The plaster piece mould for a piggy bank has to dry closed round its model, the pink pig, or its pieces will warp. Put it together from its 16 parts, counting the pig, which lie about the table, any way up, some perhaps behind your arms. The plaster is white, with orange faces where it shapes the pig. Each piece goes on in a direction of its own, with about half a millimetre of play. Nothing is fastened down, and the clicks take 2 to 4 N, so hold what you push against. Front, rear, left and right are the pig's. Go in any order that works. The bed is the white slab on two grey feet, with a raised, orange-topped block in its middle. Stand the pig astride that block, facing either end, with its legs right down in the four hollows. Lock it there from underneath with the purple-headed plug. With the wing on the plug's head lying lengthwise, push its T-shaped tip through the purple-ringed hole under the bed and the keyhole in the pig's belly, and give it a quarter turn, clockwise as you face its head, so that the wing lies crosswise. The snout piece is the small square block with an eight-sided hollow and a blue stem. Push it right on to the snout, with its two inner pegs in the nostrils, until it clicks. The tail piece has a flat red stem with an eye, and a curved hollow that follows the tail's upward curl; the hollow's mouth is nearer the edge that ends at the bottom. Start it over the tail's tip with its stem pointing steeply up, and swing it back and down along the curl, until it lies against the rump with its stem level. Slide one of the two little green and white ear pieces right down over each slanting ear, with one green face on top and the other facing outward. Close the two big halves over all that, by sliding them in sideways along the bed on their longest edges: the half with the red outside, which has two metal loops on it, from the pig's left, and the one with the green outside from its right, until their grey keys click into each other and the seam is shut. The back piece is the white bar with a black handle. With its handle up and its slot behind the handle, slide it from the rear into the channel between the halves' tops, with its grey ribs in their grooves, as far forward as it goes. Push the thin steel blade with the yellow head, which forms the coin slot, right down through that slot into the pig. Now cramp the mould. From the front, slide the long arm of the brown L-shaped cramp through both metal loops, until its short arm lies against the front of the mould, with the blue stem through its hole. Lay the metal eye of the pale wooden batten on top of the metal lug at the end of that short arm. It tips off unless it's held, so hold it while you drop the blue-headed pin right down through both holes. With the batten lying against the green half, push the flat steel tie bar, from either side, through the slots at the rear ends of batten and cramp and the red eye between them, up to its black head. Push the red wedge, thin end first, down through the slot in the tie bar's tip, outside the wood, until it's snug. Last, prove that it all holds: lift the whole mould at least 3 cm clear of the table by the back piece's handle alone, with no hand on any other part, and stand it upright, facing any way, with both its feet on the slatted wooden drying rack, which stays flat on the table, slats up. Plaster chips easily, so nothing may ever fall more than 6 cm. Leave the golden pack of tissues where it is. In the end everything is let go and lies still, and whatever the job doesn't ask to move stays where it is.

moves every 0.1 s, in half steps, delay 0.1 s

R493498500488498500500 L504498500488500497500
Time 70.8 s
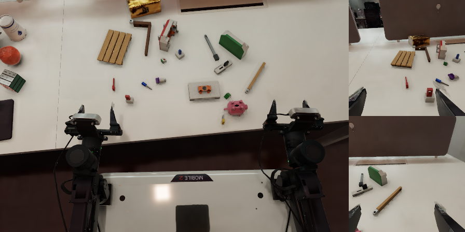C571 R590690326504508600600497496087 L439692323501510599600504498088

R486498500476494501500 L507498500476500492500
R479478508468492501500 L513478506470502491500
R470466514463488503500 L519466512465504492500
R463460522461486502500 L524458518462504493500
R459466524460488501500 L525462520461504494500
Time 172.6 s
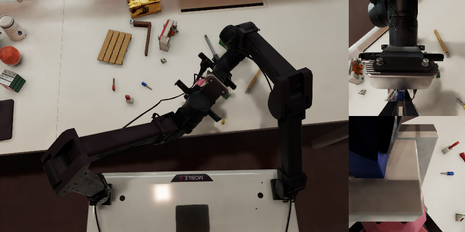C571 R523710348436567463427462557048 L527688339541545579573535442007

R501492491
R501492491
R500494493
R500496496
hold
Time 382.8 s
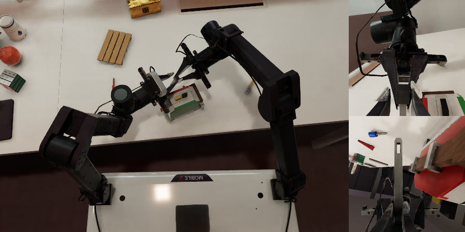C571 R501699350420547464553528420010 L502692349583502556553527420027

L515502510
L512502507
L505502503
hold
hold
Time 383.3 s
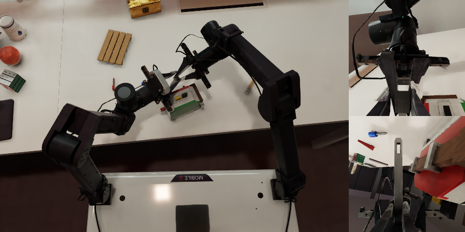C571 R501699350420547464553528420010 L504692350583502556553527420027

hold
hold
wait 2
L503500499502500501473
L503500499502500501473
L499498502502500501484
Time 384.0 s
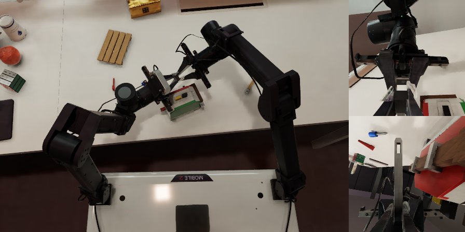C571 R501699350419547464553528420010 L504692350583502555553527419016

L499500502500500500484
L500500500500500500485
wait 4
R501502498500500500514
R501502498500500500510
R501502498500500500508
hold
hold
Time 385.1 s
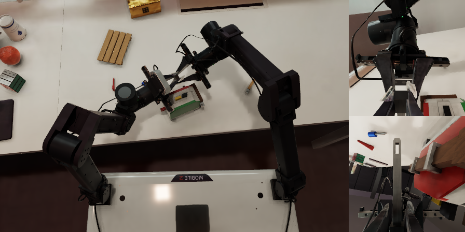C571 R501700350419547464553528420019 L504692350583502556553527420016

hold
R511492505
R521488508
R517490506
R516494505
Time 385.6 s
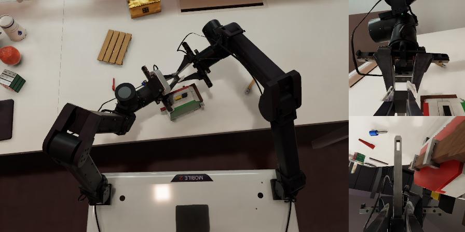C571 R503698351419547464552528419019 L504692350583502556553527420016

R515496507
R516496508
R516502508
R514502504
R514502504
